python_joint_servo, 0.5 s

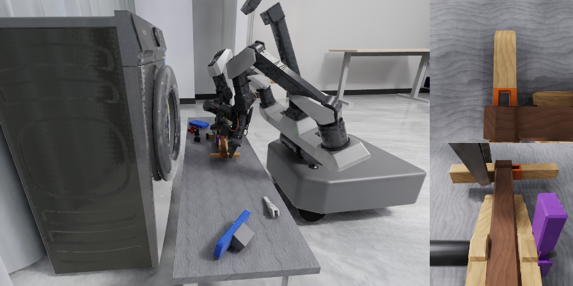R joints 32 129 -44 -37 19 -55, 274 -60 335, 7 60 -80, 100 -9 2, 61. L joints -45 127 -48 -22 21 -33, 261 89 335, 25 -8 -96, -8 -99 6, 37. Camera 451 1023 770, -12 -92 -37, -99 13 -1
right.servo_j([0.559, 2.259, -0.770, -0.654, 0.332, -0.958])
right.gripper.move(0.061)
left.servo_j([-0.792, 2.221, -0.835, -0.386, 0.368, -0.573])
left.gripper.move(0.037)

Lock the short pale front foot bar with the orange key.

right.servo_j([0.380, 2.015, -0.614, -0.502, 0.444, -1.070])
right.gripper.move(0.063)
left.servo_j([-0.842, 2.083, -0.791, -0.271, 0.390, -0.618])
left.gripper.move(0.038)
